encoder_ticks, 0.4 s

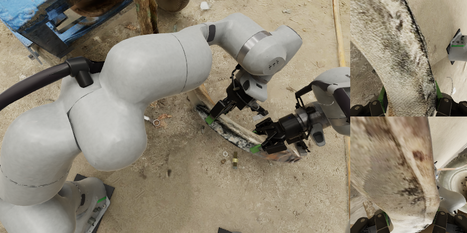R joints 2 15 -12 -125 36 89 66, 374 -218 161, -54 64 -55, -80 -19 57, 64. L joints -26 44 -19 -71 3 73 82, 413 -70 177, -57 30 -76, -61 46 64, 71. Camera 164 -6 838, 31 10 -95, 33 -95 0
2069,2222,1914,621,2453,3064,2798,64,1751,2547,1837,1242,2077,2884,2976,71

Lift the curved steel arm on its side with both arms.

2038,2317,1916,769,2386,2799,2825,24,1747,2654,1828,1445,1921,2652,2826,31
